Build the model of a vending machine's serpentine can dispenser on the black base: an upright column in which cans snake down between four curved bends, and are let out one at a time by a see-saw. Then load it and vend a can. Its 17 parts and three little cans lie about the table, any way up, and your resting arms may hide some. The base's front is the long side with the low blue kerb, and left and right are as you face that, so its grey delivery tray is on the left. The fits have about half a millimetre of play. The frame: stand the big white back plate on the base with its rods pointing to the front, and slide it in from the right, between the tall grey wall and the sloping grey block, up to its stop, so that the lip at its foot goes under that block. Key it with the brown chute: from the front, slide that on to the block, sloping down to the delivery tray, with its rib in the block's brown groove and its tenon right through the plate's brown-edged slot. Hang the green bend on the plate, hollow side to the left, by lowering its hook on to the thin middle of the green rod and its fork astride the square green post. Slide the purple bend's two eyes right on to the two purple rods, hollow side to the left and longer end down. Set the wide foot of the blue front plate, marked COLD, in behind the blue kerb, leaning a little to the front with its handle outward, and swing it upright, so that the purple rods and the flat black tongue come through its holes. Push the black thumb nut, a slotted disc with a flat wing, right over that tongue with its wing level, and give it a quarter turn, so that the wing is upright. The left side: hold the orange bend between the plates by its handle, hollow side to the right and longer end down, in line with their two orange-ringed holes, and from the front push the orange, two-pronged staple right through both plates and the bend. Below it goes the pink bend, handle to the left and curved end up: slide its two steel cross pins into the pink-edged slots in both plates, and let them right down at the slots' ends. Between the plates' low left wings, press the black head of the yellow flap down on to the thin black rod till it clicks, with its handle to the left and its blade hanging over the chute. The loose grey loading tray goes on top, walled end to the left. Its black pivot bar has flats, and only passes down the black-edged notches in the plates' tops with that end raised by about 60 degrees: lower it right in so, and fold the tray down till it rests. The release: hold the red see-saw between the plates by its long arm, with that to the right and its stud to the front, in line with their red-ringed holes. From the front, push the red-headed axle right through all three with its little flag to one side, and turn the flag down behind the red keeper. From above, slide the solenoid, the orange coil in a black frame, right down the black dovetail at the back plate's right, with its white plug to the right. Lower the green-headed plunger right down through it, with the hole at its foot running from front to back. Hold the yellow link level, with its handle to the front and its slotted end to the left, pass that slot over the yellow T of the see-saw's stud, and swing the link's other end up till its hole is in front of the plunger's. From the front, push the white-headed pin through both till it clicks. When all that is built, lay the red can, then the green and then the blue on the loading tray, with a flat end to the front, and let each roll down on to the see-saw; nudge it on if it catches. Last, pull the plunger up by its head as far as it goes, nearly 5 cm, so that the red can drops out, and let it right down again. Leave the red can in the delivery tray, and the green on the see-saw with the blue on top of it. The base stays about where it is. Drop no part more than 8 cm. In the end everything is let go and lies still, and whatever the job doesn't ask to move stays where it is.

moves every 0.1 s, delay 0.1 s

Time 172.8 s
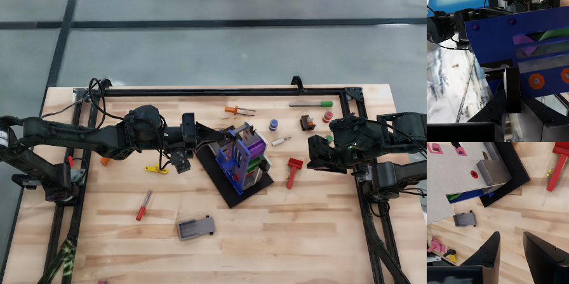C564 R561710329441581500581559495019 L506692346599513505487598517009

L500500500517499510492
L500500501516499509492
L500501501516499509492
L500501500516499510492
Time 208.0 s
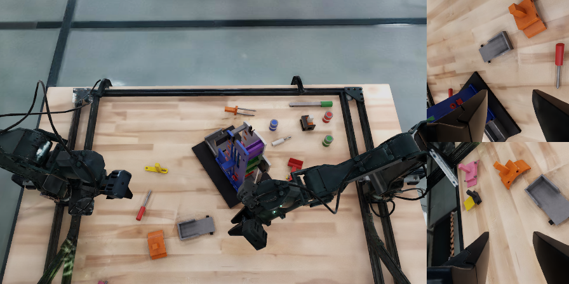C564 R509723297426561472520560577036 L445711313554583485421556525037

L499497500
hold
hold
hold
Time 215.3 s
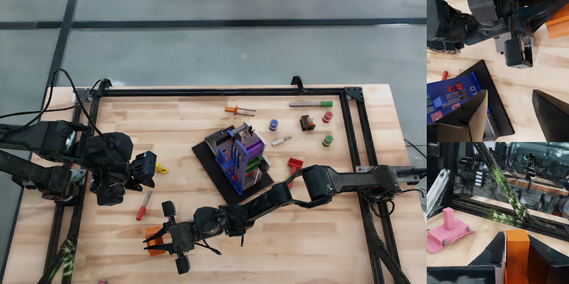C564 R450738291404508474473483595012 L458708318553583484416554497037

R506487498501499496490 L510500505497496501500
R506486498501499496490 L510500505497495501500
R506486498501499496490 L510500504497495501500
R506486498501499497490 L510500505497496501500
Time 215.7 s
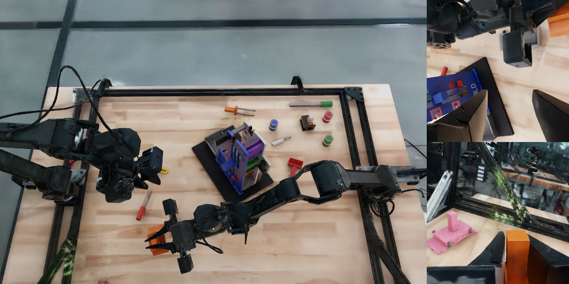C564 R452733291405514473471483594012 L462708320553583484415552490037

R507485498501499497490 L510500505497496501500
R505490498 L507500503498497501500
R506491499500500497490 L508500504498497500500
R508490499501499497490 L509501506497496500500
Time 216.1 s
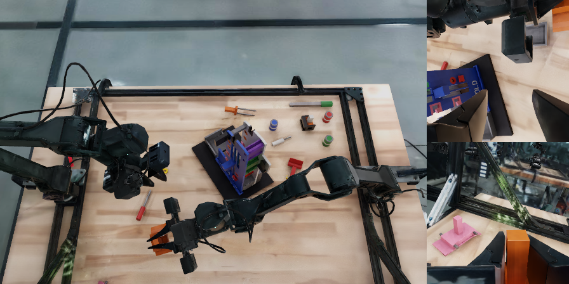C564 R455728290406518472469483594012 L465708322553583484416551484037

R510489499501499496490 L510501507497496501500
R510489499501499497490 L509501506497496501500
R510488500501500497490 L510501506497496501500
R510489500501499497490 L510501506497496501500
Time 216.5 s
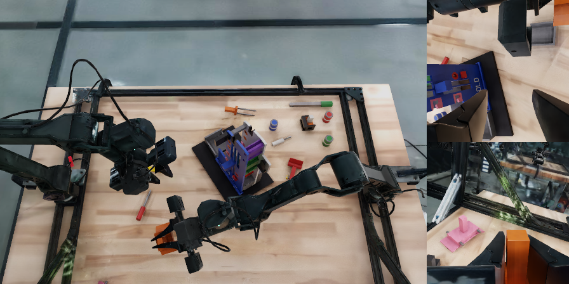C564 R458724290407523472468484593012 L469709324553583484416550477037

R510489500501499496490 L510500506497496500500
R508491500 L507501505498496500500
R509492501501500497490 L508501506498496500500
R511491500501500497490 L509502507498496501500
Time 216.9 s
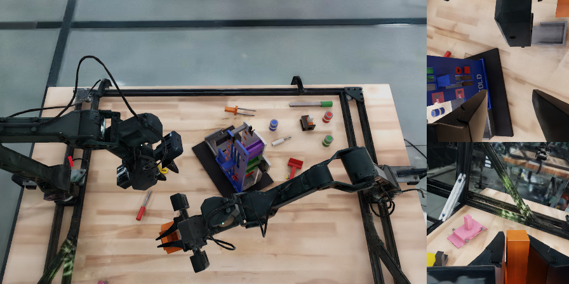C564 R462720290408527471466484593012 L473710326554583484417548471037

R512490501501500497490 L509502508497496501500
R512491501501499497490 L509502508497496501500
R512492501501499497490 L509502508497496501500
R512491501501499497490 L510501508497496500500
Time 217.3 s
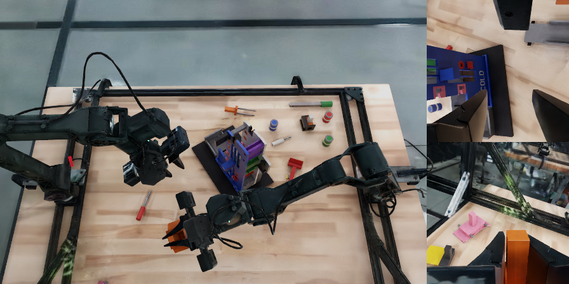C564 R467716290410531471465484592012 L476710330554583484419546464037

R512491501501500497490 L509502508497496500500
R510492501500500497490 L508502506498497500500
R510494501500500497490 L507502507498497501500
R512494503501500497490 L508502508497496501500
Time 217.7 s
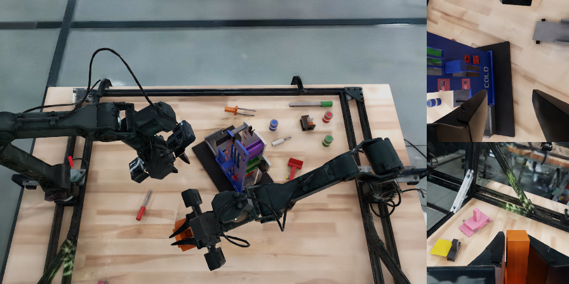C564 R471713290411536470463485592012 L479711333554582484420544459037

R513493503501500497490 L508503510497495501500
R513494503501500497490 L509503509497496500500
R513494503500500497490 L509503509497496500500
R514494503501500497490 L509503509497496500500
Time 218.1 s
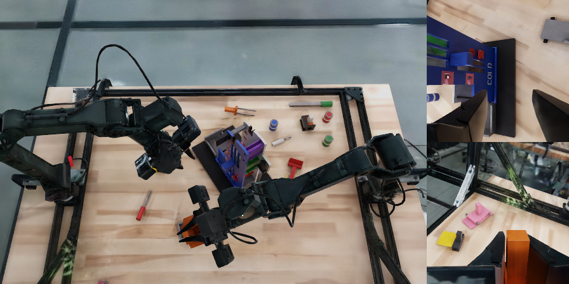C564 R476711291413540471463485592012 L482713336554582484423542452037

R514493503501500497490 L509503509497496501500
R511495503 L507502507498497500500
R511496502500500497490 L506503508498497500500
R512496504501500497490 L507504510497496501500
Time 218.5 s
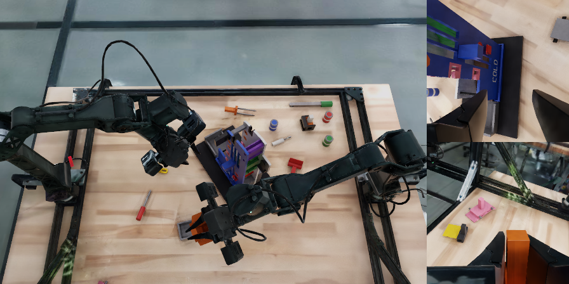C564 R482708292415543471462486591012 L485714340555582484425540447037

R514496505501500497490 L508504511497496501500
R514496504501500497490 L508503511497496500500
R513495504 L507504510497496500500
R514495504501500497490 L507504510497495500500
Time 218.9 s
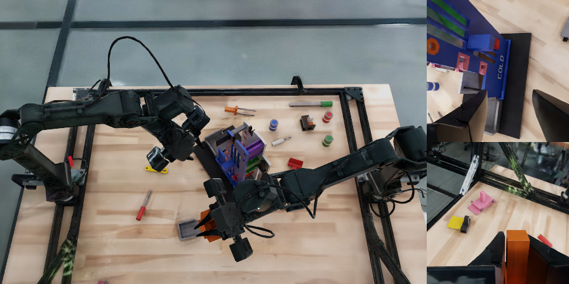C564 R487707294416547472461486591012 L488715344555582484428537441037

R514496504501500497490 L508504510497495500500
R511497504 L506503509497497500500
R511497504500500498490 L506503509497497501500
R513498504501500497490 L506504510497496501500
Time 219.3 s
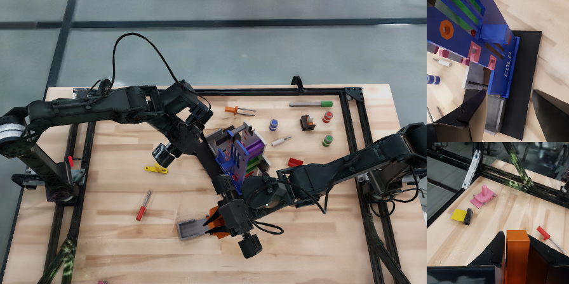C564 R492705295418550472461487591012 L491717348556581484432535436037

R514497505501501497490 L506505512498496500500
R514498505501501497490 L506506512497496500500
R515497504501500497490 L506505512497496500500
R515498505 L506505512497496500500
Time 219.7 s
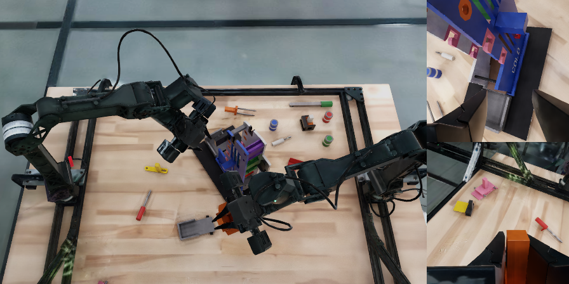C564 R498704297420554474461487591012 L493719352557581484435532431037

R514497505500500497490 L506505512497496500500
R511498503 L506504509498497500500
R511498504501500498490 L505504510498497500500
R513500505501501498490 L504505511497496500500
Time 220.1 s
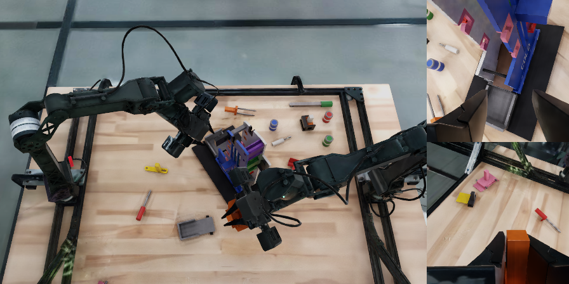C564 R503703299422557474461488591012 L495721357557580484439529426037

R514499505501501497490 L505505513497495500500
R514499505501501497490 L505505513497496500500
R514499505501500497490 L505505512497496500500
R515499505 L505506512497496500500
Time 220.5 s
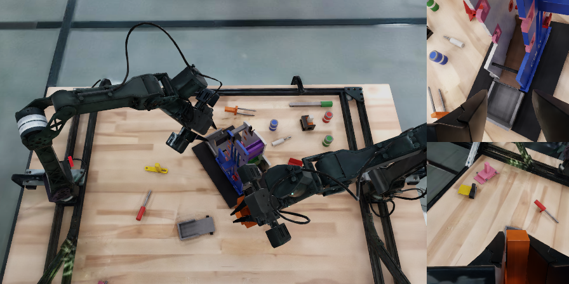C564 R508703301424560476461488591012 L497723361558580484443526422037

R515499505500500498490 L504506513497496500500
R511499504500501498490 L504505510498497500500
R511499504501501497490 L504504510498497500500
R513500505 L503505511497497500500
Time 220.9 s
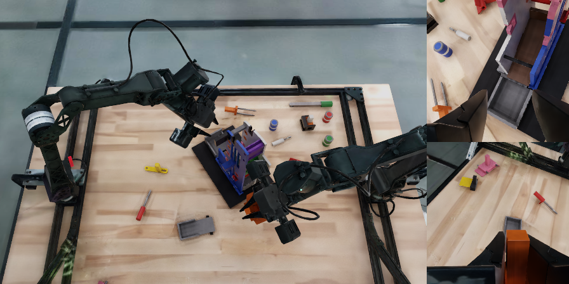C564 R514703303426563476461488591012 L498725366559579485447523418037

R514500506501501498490 L503506513497496500500
R514500505501500497490 L503507513497496500500
R514500505501500497490 L503507513497496500500
R514500505500501497490 L503506513497496500500
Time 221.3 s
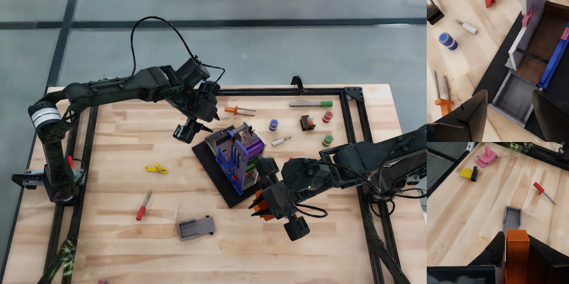C564 R519703305428566478461488591012 L499728371560579485452520415037

R514500505500501498490 L503506512498496500500
R512501504501500498490 L503505510498497500500
R512501504501500498490 L502505510498497500500
R513501505501501498490 L502506512497497500500
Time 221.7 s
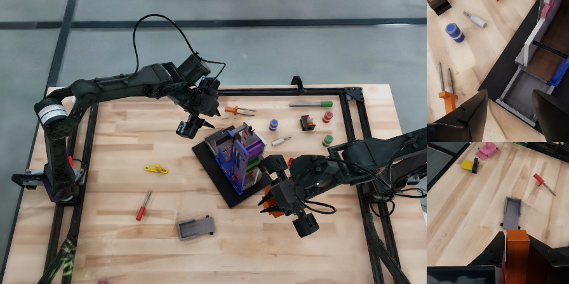C564 R525703306430568479461489592012 L500730375560578485456517412037

R514502505501501497490 L501507513497496500500
R514502505501501497490 L501507513497496500500
R515502505 L502507512498496500500
R515502505500500498490 L502507512498496500500
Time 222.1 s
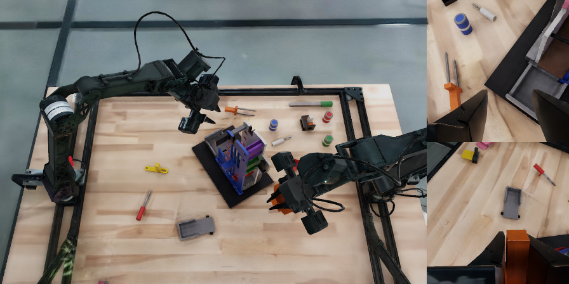C564 R530703308432571480462489592012 L501733380561578486461514409037

R514502505500500497490 L502507513497496500500
R511501504501501497490 L501506511497497500500
R512501504 L500506511498497499500
R513501504501501498490 L500506511498497499500
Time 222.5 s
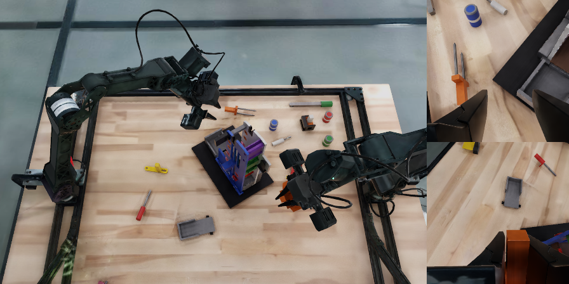C564 R536704310435573481462490592012 L501736385562577486466511407037

R514503505 L500507512497497500500
R514503505500500497490 L500508512497497500500
R514502504500500497490 L500507512497496500500
R514502505 L499508512497496500500
